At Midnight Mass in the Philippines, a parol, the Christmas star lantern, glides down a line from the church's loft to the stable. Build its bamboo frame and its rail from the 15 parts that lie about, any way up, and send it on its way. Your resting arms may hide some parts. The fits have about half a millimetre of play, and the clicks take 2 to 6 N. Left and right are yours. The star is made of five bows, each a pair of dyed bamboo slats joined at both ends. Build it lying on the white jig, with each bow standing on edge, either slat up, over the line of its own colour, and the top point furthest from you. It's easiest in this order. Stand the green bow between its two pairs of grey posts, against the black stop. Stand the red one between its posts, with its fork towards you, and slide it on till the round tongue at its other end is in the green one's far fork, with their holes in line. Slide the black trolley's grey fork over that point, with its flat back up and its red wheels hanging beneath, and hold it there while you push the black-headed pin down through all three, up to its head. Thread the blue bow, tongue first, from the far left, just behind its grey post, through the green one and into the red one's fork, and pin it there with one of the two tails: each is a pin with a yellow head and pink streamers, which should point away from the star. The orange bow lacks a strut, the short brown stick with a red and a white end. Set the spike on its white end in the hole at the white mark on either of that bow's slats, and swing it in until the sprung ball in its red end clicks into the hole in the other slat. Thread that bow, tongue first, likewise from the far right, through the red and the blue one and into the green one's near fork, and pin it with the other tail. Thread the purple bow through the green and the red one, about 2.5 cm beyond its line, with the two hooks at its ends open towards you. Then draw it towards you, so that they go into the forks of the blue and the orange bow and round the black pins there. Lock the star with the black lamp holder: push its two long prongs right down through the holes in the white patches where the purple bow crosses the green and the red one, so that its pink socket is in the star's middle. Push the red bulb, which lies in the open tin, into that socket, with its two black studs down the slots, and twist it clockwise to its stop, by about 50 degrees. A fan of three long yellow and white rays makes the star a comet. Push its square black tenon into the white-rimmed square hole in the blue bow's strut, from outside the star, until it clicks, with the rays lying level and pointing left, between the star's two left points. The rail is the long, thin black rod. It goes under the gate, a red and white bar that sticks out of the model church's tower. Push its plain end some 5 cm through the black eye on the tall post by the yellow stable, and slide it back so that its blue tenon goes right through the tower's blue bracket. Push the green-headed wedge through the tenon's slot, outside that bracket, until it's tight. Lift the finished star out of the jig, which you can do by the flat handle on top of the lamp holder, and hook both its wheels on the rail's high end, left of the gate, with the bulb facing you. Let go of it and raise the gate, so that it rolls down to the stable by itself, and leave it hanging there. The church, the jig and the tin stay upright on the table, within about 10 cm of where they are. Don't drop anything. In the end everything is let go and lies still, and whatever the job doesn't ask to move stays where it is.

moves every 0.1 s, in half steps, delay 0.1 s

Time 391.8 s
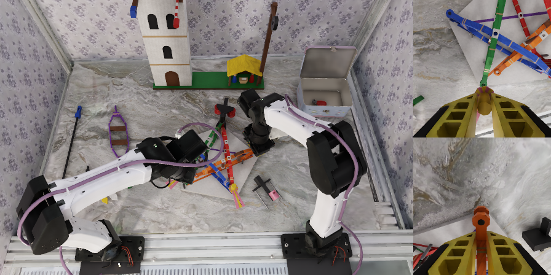C561 R533728361499600498542499409010 L476709336510594532595500470014

R497506497
R497506497
R497506497
R496506498
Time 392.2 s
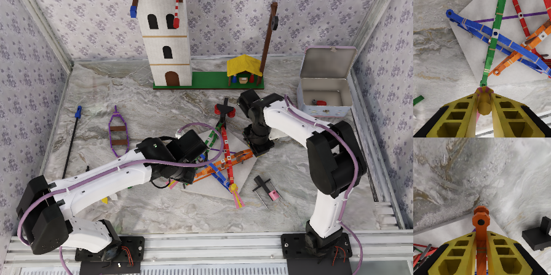C561 R533728360499600498542498409010 L476709336510594532595500470014

R496504501
R497502503
hold
hold
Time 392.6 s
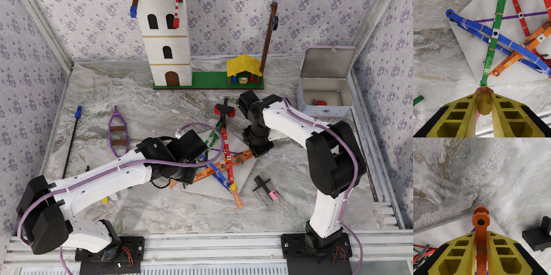C561 R533729360499600498542499409010 L476709336510594532595500470014

hold
R499500501
R496500498
R494500497
R493500495
R493502495
R493500495
R494500497
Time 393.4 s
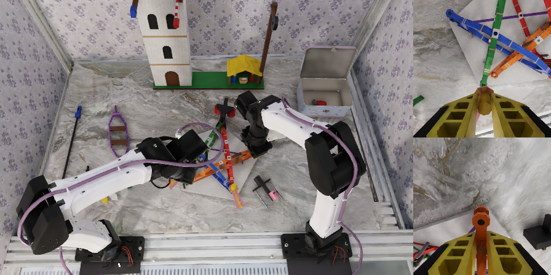C561 R531729360499600498542499409010 L476709336510594532595500470014

R494500497
hold
hold
hold
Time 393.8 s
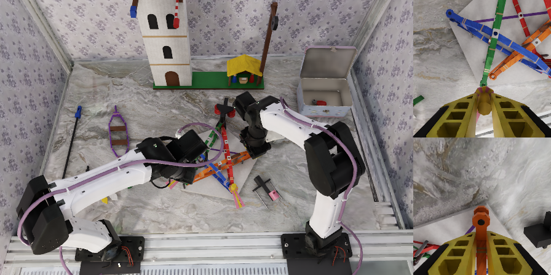C561 R531729359499600498542499409010 L476709336510594532595500470014

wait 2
R499500499
R496500498
R493500498
R492500497
R492500497
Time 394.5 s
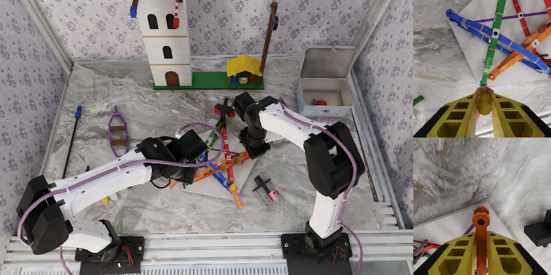C561 R530729359499600498542499409010 L476709336510594532595500470014

R492500497
R492500497
R490500498
R489500497
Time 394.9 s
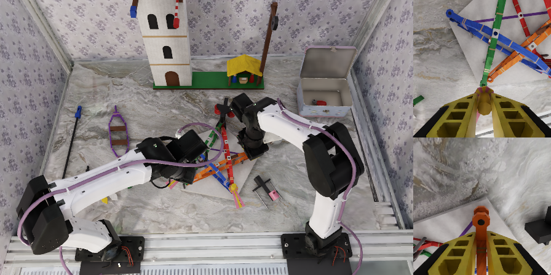C561 R528729358499600499542499409010 L476709336510594532595500470014

R487500498
R486500497
R486500497
R486500497
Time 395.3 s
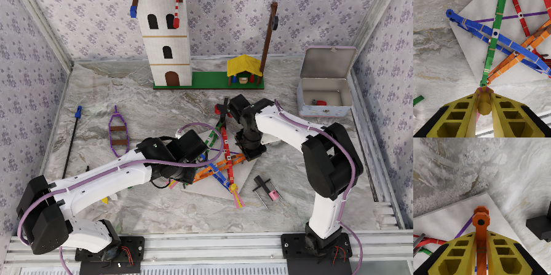C561 R526729357498600499542500409010 L476709336510594532595500470014

R486500499
R490500501
R494500503
R494500503
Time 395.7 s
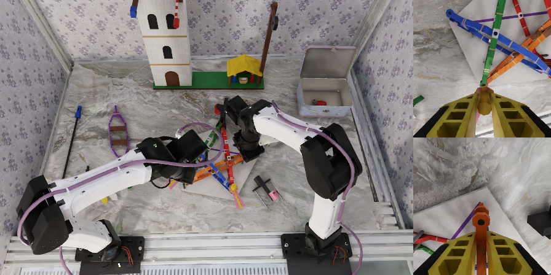C561 R525729356498600499542500409010 L476709336510594532595500470014

R496500504
R497500503
hold
R501506499
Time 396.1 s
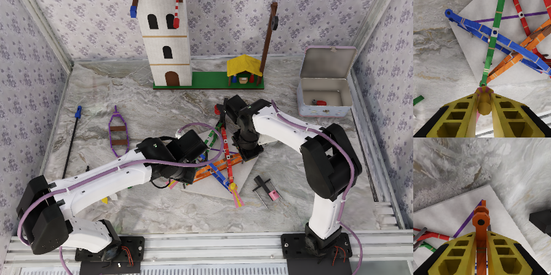C561 R524728357498600500542501409010 L476709336510594532595500470014

R501506499
R501506499
R501504499
hold
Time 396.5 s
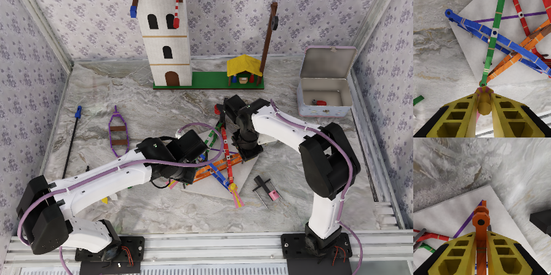C561 R524729357498600499542500409010 L476709336510594532595500470014

hold
R503502497
R503502497
R504502499
R504502499
R503502497
R503502497
R503502497
R504502499
R503502497
R503502497
R503502497
R503502497
R503502497
R502502496
R503502497
R503502497
R503502497
R503502497
R503502497
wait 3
L499506499
L499512499
L499518499
L496524498
L500524500
L503522503
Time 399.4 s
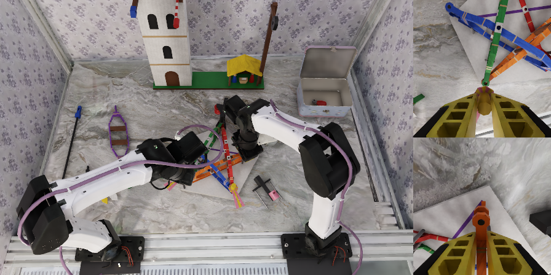C561 R524729357499600499542500409010 L475711335507595530595502470014

L508516506
L510510507
L511504509
L510504507
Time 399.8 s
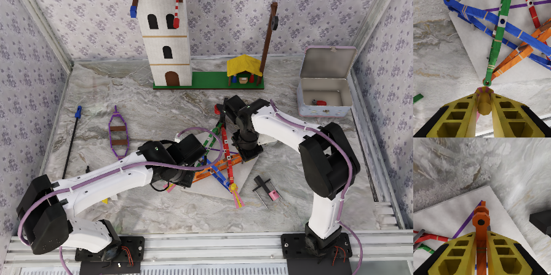C561 R524729357499600499542500409010 L474713335507595530595502470014

L508504506
L508504506
L507502505
L507500505
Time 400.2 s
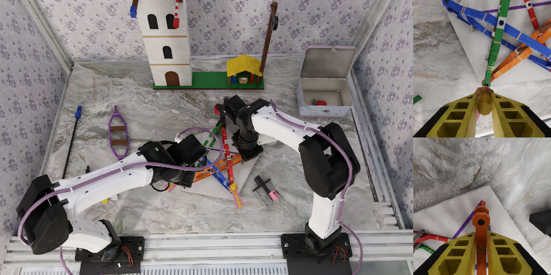C561 R524729357499600499542500409010 L475713335509595531595501470014

L503500503
hold
hold
hold
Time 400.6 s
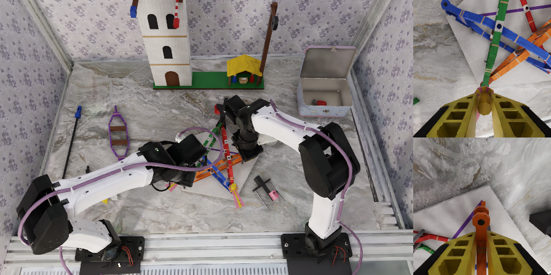C561 R524729357499600499542500409010 L476713335509594531595500470014

hold
L500502500499500501490
L500504500
L501506501497498503490
L501508501
L501506501
hold
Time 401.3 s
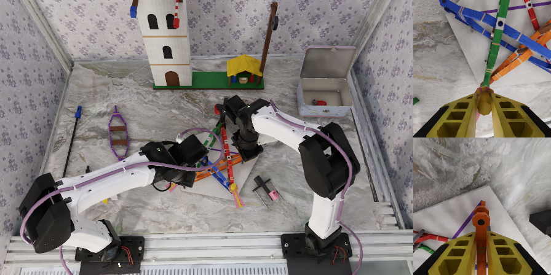C561 R524729357499600499542500409010 L476715335508595530595502470014

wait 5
L501496501
L503496503
L503496503
L501496501
L503496503
L503496503
L503496503499500496490
L503500500
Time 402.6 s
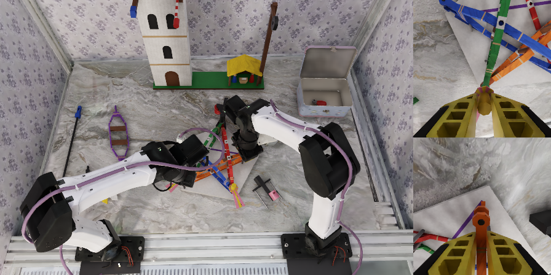C561 R525729357499600499542500409010 L476715335508595530596501471014

L503500500
hold
hold
hold
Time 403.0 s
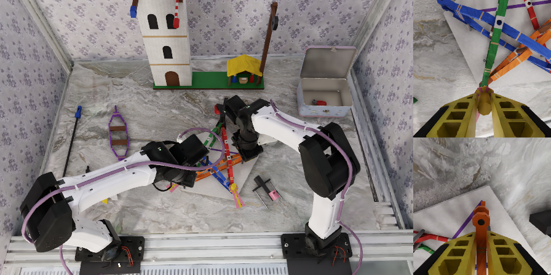C561 R525729357499600499542500409010 L476715335509595529595500470014

L500502503500498497490
L498504504501496499490
L497506503
L497510500
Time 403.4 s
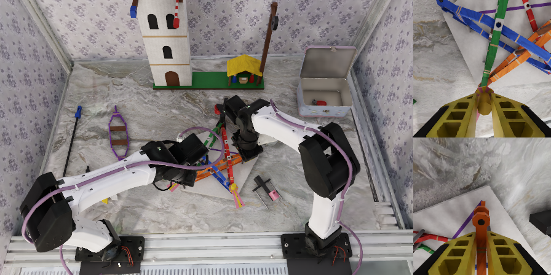C561 R525729357499600499542500409010 L477715336510595530596499471014

L494514500
L493516498
L492520497
L490524495
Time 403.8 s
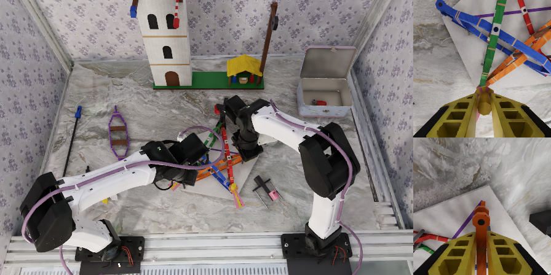C561 R525729357499600499542500409010 L478714336511594531596498471014

L489524494
L488522492
L488520492
L488520492497498506490
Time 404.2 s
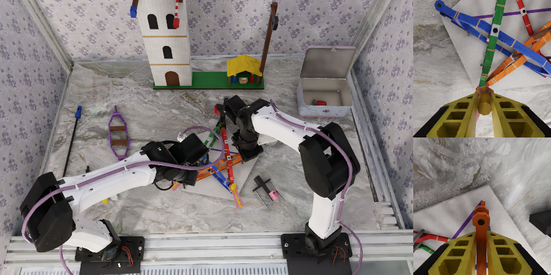C561 R525729357499600499542500409010 L478715337512594531596498471014

L488518492
L488518492
L488518492
L488516492497500506490
L488518492497500506490
L488518492497500506490
L488516492497500506490
L488516492497500506490
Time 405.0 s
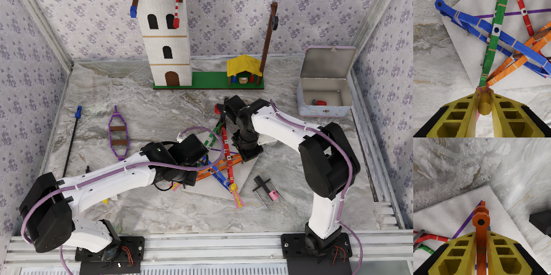C561 R525729357499600499542500409010 L478715337512594532596497472014

L488516492497500506490
L488518492497500506490
L488510492495500507490
L488504492495500507490
L488496492495500507490
L488490492495500507490
L488484492495500507490
L490476495497500506490
L490476495497500506490
L493478498
L493482498
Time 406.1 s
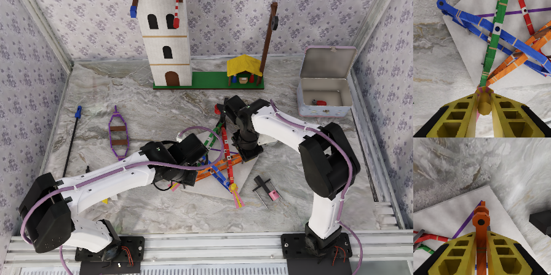C561 R525729357499600499542500409010 L477714336511595531596498472014

L494484497
L496484498
L496482498
L497486500
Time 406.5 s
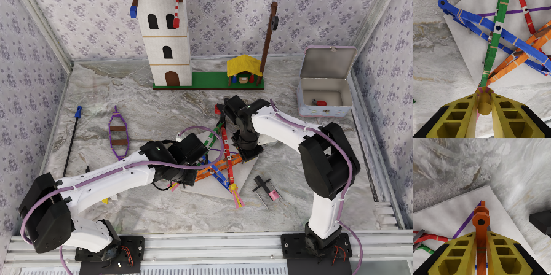C561 R525729357499600499542500409010 L477713336511595530596498472014

L496492498
L496498498
hold
hold
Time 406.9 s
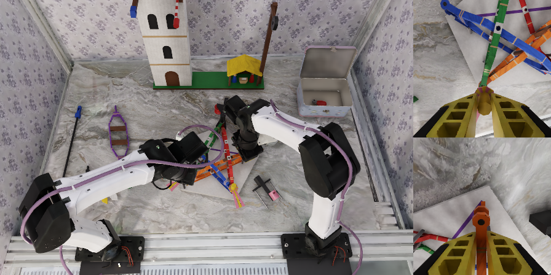C561 R525729357499600499542500409010 L476713336509595530596499472014

L500496503
L500496503
L501496501
L501498501
hold
L501502501
L500508500
L500512500500500503490
L497518500
L496518498
L496518498
L496518498
L496518498
L496518498
L496516498
L499514499
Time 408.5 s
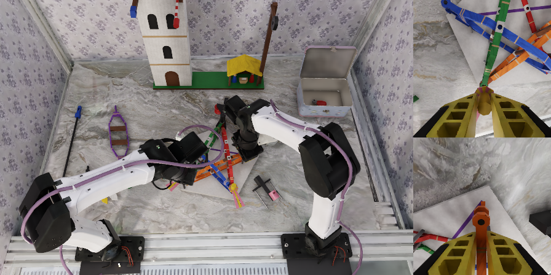C561 R525729357499600499542500409010 L476714335508595529596500472014

L501506501
L503502503
L503500503
hold
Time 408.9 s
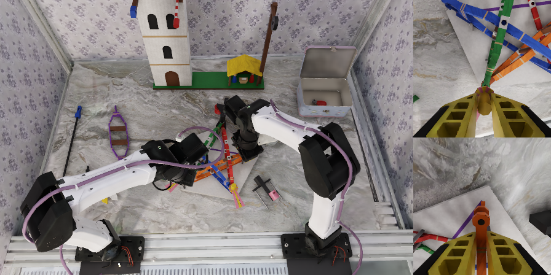C561 R525729357499600499542500409010 L475715335507595529596501472014

hold
hold
hold
hold
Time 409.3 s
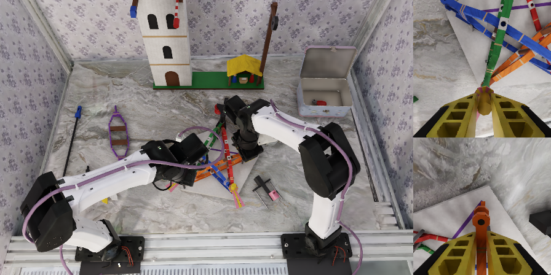C561 R525729357499600499542500409010 L476715336508595529596501472014

L503500500
L504500502499500499490
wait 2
L504500499
L504500499
L504498499
L503498500
L503498500
L504498499
L504498499
L504498499
L503496500
L503498500
L504496499
L503500500
L501502501
L501504501
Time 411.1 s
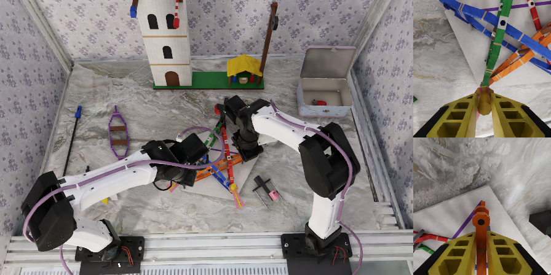C561 R525729357499600499542500409010 L476715335508595529596500472014

L501508501
L501510501
L500512500
L496514498
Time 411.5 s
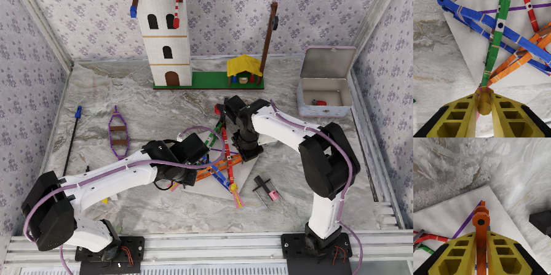C561 R525729357499600499542499409010 L477715336509595529596500472014

L496516498
L496516498
L494516497
L494516497
L494516497
L494516497
L494516497
L496512498
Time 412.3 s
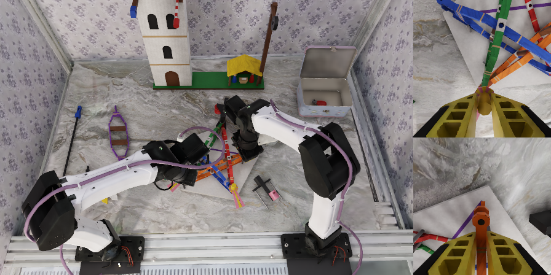C561 R525729357499600499542499409010 L476717336508595529596500472014

L499506499
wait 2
R501500499 L500506500
R501502499 L500508500
L500512500
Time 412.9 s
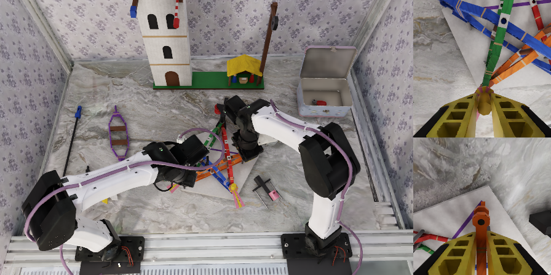C561 R525729357499600499542499409010 L476717336508595529596500472014

L500514500
L497516497497500503490
L497516494496500504490
L495516491494500505490
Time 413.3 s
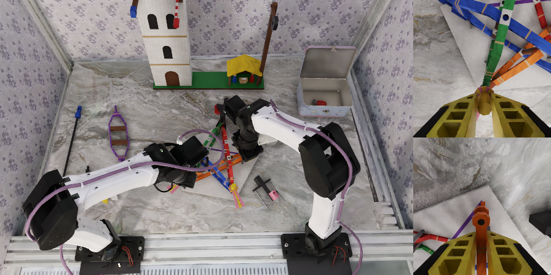C561 R525729357499600499542500409010 L476720336508596528596501472014

L491514487494500505490
L491512487494500505490
L489510488494500505490
L489510488494500505490
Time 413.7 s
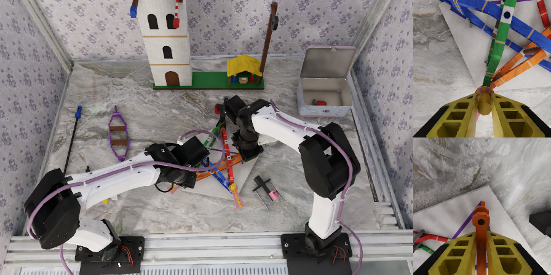C561 R525729357499600499542500409010 L476720336508596528596501472014

L489510488494500505490
L489510488494500505490
L489510488494500505490
L489510488494500505490
L491510490494500505490
L489510491494500505490
L491510490496500504490
L493508493
L493508493
L492508494
L493508493
L493508493
L493508493
L493508493
L493508493
L493508493
L493508493
L493508493
R500502500 L493510493
L489516488494500505490
L486520485491500508490
L486520485491500508490
L485522484491500508490
L485522484491500508490
L485522484491500508490
L485522487491500508490
L486520488493500507490
L488520490494500505490
L492516491494500505490
L493514493496500504490
L492516491496500504490
L492518491494500505490
L492518491494500505490
L492518491494500505490
L492518491494500505490
L492518491494500505490
L490518493494498505490
L490518493494500505490
L492518491494500505490
L492518491494500505490
L492518491494500505490
L492518491494500505490
L492518491494500505490
L492518491494500505490
L492518491494500505490
L496510496497500503514
L500500500500500500505
hold
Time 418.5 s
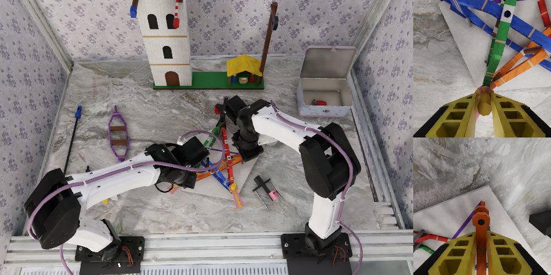C561 R525729357499600499542500409010 L475722334506596526596501472023

L507484507504500496500
L505484509
L505484509504500496500
L507484507504500496500
L507484507
L507484507
L507484507
L507486507
L507486507
L507486507
L507486507
L505486506
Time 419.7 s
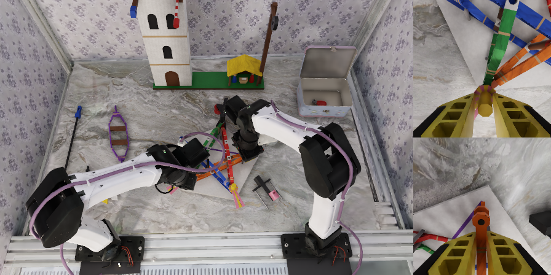C561 R525729357499600499542500409010 L476722335507596526596501472019

L504488504
L503492503
L501496501
hold
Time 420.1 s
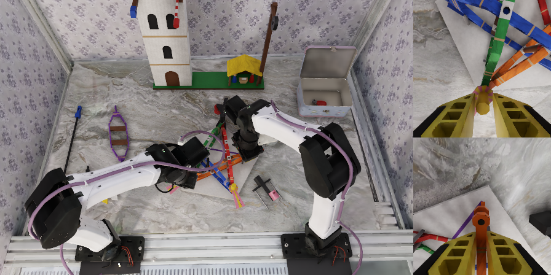C561 R525729357499600499542500409010 L476721335508596527596500472019

hold
hold
L499500501501500501481
L499500501501500501481
L500500500500500500487
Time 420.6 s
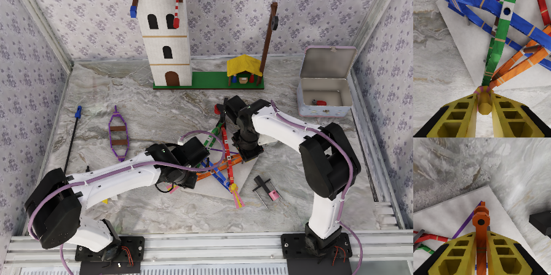C561 R525729357498600499542500409010 L476720335508596527596500472014

L499500501500500500487
L499500501500500500487
hold
L496506496497500503490
L489512491493498504490
L485518487490498507490
L482522481488498508490
L481524479487498509490
L481526479487498509490
L480528478487498509490
L480526481487498509490
L481526482488498508490
L484524482488498508490
L486520485490498507490
L489518488491498505490
L492514491493498504490
L492514491493498504490
L492514491493498504490
L492514491493498504490
L492514491493498504490
L492514491493498504490
L492514491493498504490
L492514491494498503490
L492514491494498503490
L490512493496500504490
L490512493496500504490
L490512493496500504490
L490512493496500504490
L490512493496500504490
L490512493496500504490
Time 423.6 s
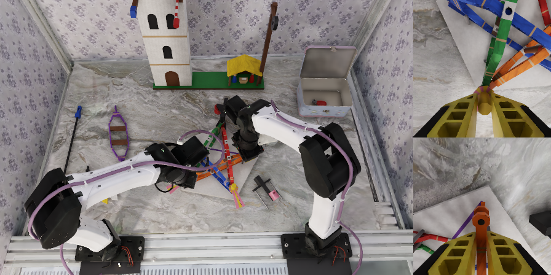C561 R525729357498600499542500409010 L476721335508596526596499473013

L490512493496500504490
R500500500501500499514 L499504499497500503514
R500500500501500499513 L506494503500500500513
R500490500501500499511 L504486502500500500512
R494466514507502505500 L511470506506500495500
R494426514510504505500 L510432499507500493500
